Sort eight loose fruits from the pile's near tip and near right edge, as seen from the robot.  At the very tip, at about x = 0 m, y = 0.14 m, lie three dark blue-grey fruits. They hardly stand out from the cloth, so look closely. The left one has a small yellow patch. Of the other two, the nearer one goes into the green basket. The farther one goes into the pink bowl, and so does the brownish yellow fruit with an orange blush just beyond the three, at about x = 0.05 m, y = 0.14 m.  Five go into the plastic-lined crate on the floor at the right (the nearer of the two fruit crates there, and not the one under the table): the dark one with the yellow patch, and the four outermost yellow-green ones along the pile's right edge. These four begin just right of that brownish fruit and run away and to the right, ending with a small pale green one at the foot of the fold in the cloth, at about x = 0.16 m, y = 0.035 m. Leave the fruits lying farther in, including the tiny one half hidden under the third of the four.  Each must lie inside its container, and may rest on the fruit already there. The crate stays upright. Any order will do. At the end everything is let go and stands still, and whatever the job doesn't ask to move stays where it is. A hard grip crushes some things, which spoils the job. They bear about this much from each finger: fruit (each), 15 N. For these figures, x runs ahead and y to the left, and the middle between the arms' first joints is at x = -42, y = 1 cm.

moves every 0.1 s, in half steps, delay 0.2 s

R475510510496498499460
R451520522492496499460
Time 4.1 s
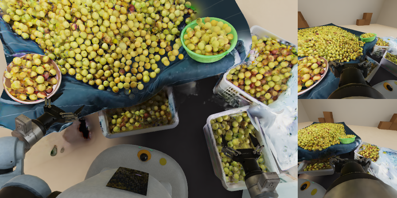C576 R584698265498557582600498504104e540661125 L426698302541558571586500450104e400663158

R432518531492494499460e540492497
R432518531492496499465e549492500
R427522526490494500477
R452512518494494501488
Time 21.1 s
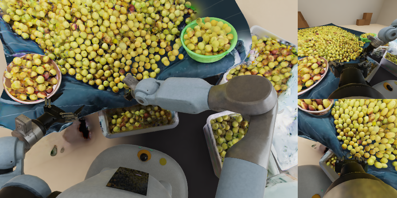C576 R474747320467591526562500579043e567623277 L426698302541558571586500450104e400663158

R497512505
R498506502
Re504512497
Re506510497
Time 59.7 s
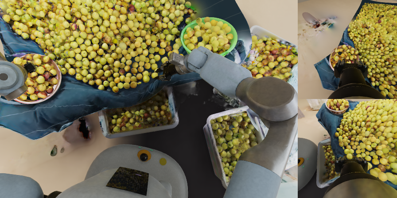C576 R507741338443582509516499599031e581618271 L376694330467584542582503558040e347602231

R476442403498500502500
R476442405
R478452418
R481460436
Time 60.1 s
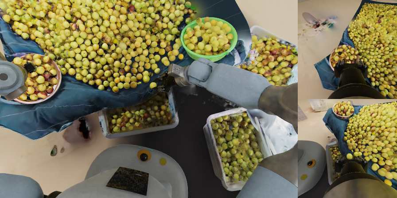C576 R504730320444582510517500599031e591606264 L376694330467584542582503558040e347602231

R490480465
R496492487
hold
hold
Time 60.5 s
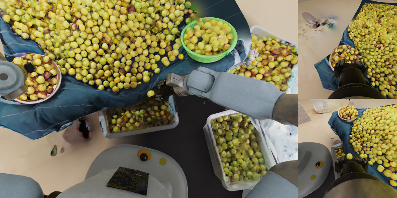C576 R502724310443582509516500599031e596601259 L376694330467584542582503558040e347602231

hold
R511506504498508500500e504502497
R541526516492524501500e514514488
R587558524486546502500e530530473
R642590525480566503500e543544456
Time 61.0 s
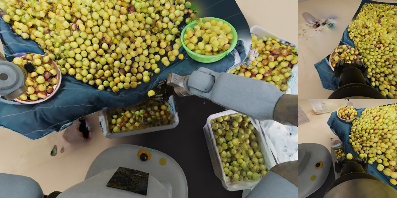C576 R503724311443581511521502598031e597602258 L376694330467584542582503558040e347602231

R694618509476580500500e553550441
R741640485475592494500e555554428
R774650441474598488500e554550420
R794652389471596483500e549544415
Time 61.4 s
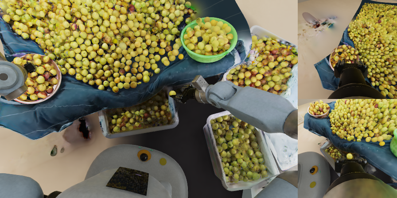C576 R535743315451583526566516573031e606610249 L376694330467584542582503558040e347602231

R675588418482552487500e526526451
R670574399481548485500e522520452
R710578362479568481500e526522437
R664562378483546483500e520516450
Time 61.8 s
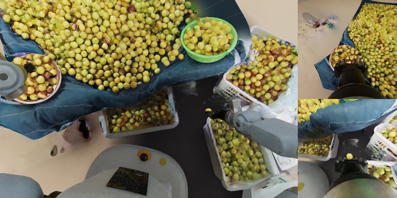C576 R585769297479592532597516518031e615618233 L376694330467584542582503558040e347602231

R625542386485534484500e514512461
R621532395488538486500e512510464
R610528391488530486500e511508466
R542510457495510495500e504502487
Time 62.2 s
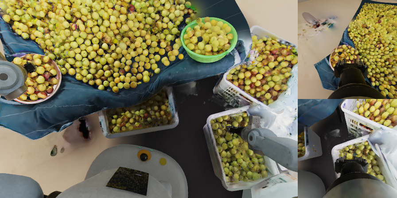C576 R616779273498597525599505486031e618620225 L376694330467584542582503558040e347602231

R503500504
R501500506
hold
hold
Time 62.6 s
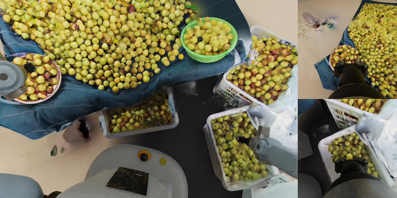C576 R625782263504598520597500477031e619621222 L376694330467584542582503558040e347602231

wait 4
R501518504
R503534508
R505534507
R507526505
R505522503
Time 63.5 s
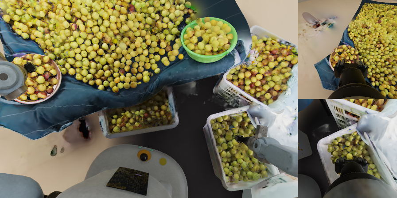C576 R625786264504598520597501478031e618624224 L376694330467584542582503558040e347602231

R503518506
R503514504
R503512504
R503512504
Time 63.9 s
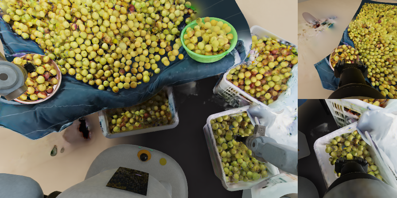C576 R626791265504598520597501478031e616629227 L376694330467584542582503558040e347602231

R503512506
R503510504
R503506504
hold
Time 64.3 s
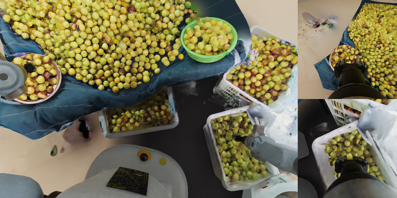C576 R626793265504598520597501478031e615631228 L376694330467584542582503558040e347602231

hold
hold
hold
R500498500502500500514
R500498500500500500514
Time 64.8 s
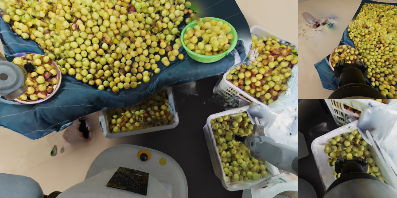C576 R626793266504598520597500478031e615631228 L376694330467584542582503558040e347602231

R493474495500500500510
R486450498
R462444514502494500500
R436448529504488501500
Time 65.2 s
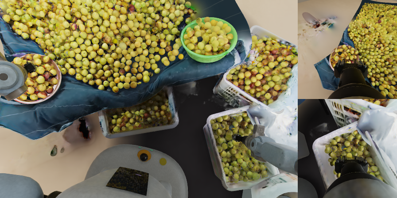C576 R626790266505598521597500477043e616629227 L376694330467584542582503558040e347602231

R415446540505484503500
R412442543505484503500
R406440546507484503500
R408440546507484503500
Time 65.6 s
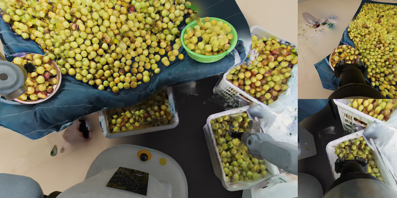C576 R614779272503597524599500486044e618619225 L376694330467584542582503558040e347602231

R408442542505482503500
R410440545504482501500
R408440546506482501500
R407440548506482501500
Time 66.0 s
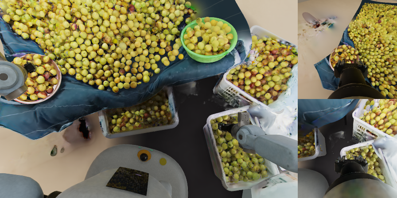C576 R597767281499596527600501497044e618613227 L376694330467584542582503558040e347602231

R408440546506484501500
R409438547507482503500
R408440546505482503500
R411440549506484501500
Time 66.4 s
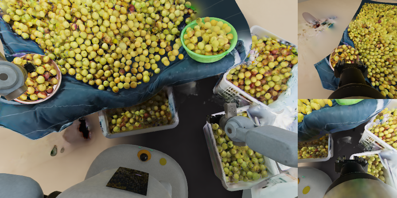C576 R579755291496595531600501510044e616607231 L376694330467584542582503558040e347602231

R410440547506484501500
R412440543506482501500
R412438547506482501500
R412440547506482501500
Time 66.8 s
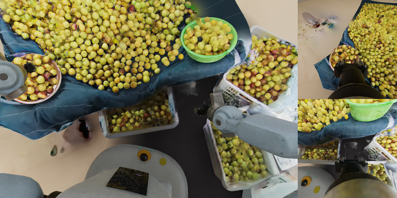C576 R561743300491594534598501521044e613603238 L376694330467584542582503558040e347602231

R412440547506482501500
R412440545506484501500
R414440547506482501500
R416442546508478501500
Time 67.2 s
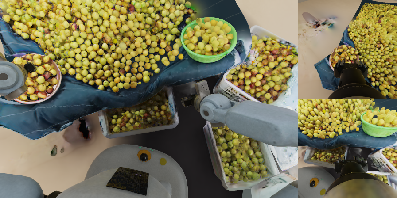C576 R541730311486592537594501534044e606597247 L376694330467584542582503558040e347602231

R426464543506486501500
R435486539504494499500
R441498536502496500500
R445516533
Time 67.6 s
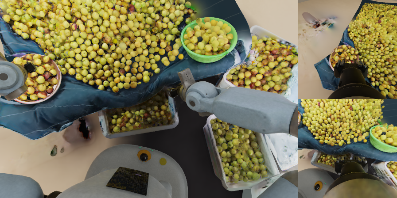C576 R526722319481591538590500544044e600595254 L376694330467584542582503558040e347602231

R453534532
R452542530
R471524521
R471526521
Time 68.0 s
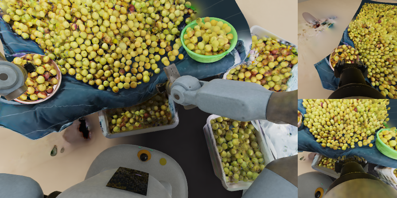C576 R514726325481590538589500545044e591599263 L376694330467584542582503558040e347602231

R466532526
R463534522
R475526522
R484518515
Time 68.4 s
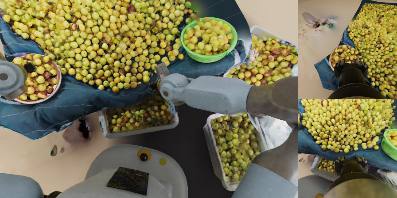C576 R506733329481590538589500546044e583605270 L376694330467584542582503558040e347602231

R486514512
R487512510
R487512510
R489510510e500524500
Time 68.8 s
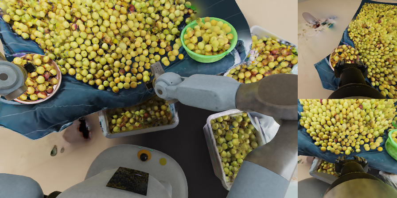C576 R503736331481590538589500545044e580609272 L376694330467584542582503558040e347602231

R491508508e504526497
R495508505
R495508507
R493506507
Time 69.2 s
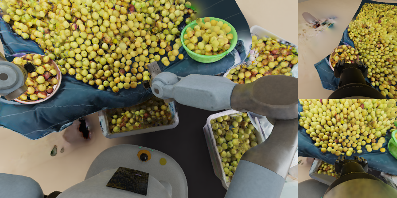C576 R500739333481590538589500545044e578613273 L376694330467584542582503558040e347602231

R495504505
R499502504e506514497
R500502502e505512495
hold
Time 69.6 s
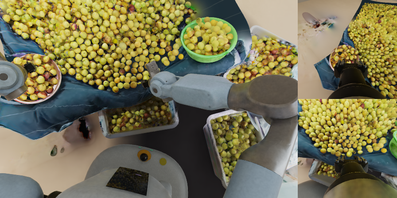C576 R499739334481590538589500545044e577614273 L376694330467584542582503558040e347602231

R504500501
R504500501
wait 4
R497516507
R494530513
R494534513
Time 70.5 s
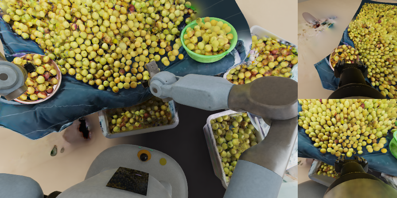C576 R499740334481590538589500545044e578616273 L376694330467584542582503558040e347602231

R496526513
R496520511e497530496
R495516507e501530496
R497516505
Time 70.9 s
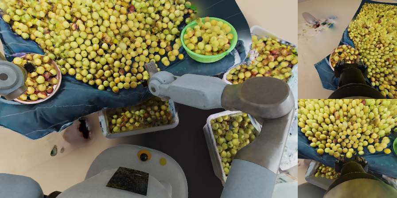C576 R498746337481590539589499546044e575621274 L376694330467584542582503558040e347602231

R499512506
R497510505
R494512503
R495512505e499520496
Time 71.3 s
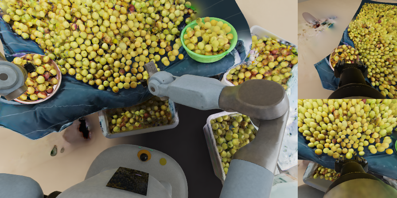C576 R498748338481590539589500545044e575624273 L376694330467584542582503558040e347602231

R498508502e503518495
hold
hold
hold
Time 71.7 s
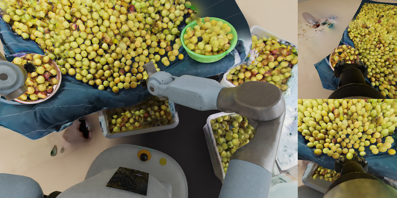C576 R497750338481590538589500545044e574627273 L376694330467584542582503558040e347602231

hold
R500500500498500500495
R500500500498500500495
R498498500500500500492
R498498498500500500492
R498500498500500500492
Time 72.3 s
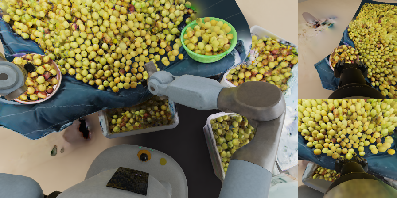C576 R498750339481591538589500545039e575627273 L376694330467584542582503558040e347602231

R498500498500500500492
R498500498500500500495
R498500500500500500495
R502478489500500500506
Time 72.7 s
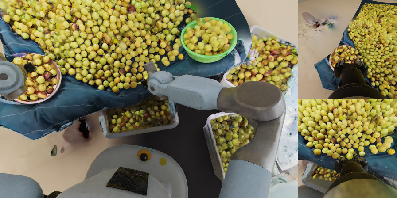C576 R498750338481591538589500545036e575626273 L376694330467584542582503558040e347602231

R509458478
R524444464498502500500
R538442449496506501500
R549440441496508501500
